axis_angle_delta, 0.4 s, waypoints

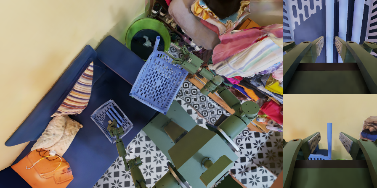R 625 -301 769, 98 21 -5, 21 -98 0, 57. L 536 436 35, 25 0 -97, -3 -100 0, 33. Camera 502 40 1640, 3 -3 -100, -66 -75 0

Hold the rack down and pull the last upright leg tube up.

right position: 0.0 0.0 0.0; gripper: 6.0
left position: 0.3 -0.6 4.5; gripper: 3.4
